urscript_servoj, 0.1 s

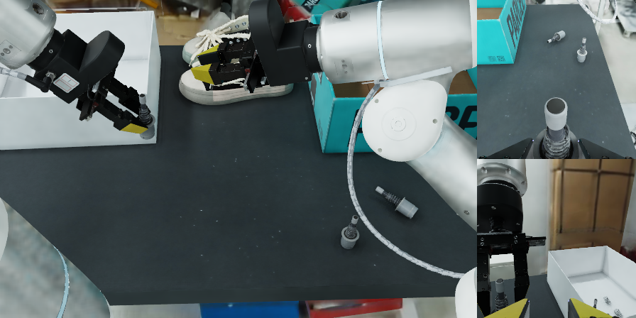R joints -45 74 -19 117 -90 43 48, 672 91 317, 22 91 -34, 97 -24 0, 25. L joints 73 94 0 116 70 9 -19, 636 192 241, 1 -64 -77, -100 0 -1, 31. Camera 57 43 813, 66 -1 -75, -1 -100 1
servoj([-0.7780, 1.2883, -0.3303, 2.0389, -1.5662, 0.7545, 0.8355]) # right
rq_move(179) # right
servoj([1.2671, 1.6400, 0.0062, 2.0174, 1.2198, 0.1502, -0.3362]) # left
rq_move(161) # left

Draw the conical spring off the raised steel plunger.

servoj([-0.7485, 1.2378, -0.3694, 2.0116, -1.6086, 0.7739, 0.8702]) # right
rq_move(183) # right
servoj([1.1638, 1.5292, 0.0131, 1.8286, 1.0534, 0.0570, -0.1619]) # left
rq_move(255) # left
